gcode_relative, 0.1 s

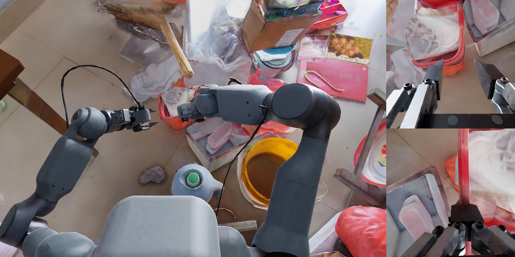R 559 -36 287, 29 19 -94, 91 26 33, 2. L 516 108 344, 39 -58 -72, -92 -22 -32, 41. Camera 39 -39 1431, 37 0 -93, 1 -100 0

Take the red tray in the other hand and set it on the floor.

T1 G91 G1 X1.4 Y3.1 Z0.3 A0.0 B-0.1 C-0.1 S0.0
T2 G91 G1 X0.0 Y0.0 Z0.0 A0.0 B0.0 C0.0 S40.4
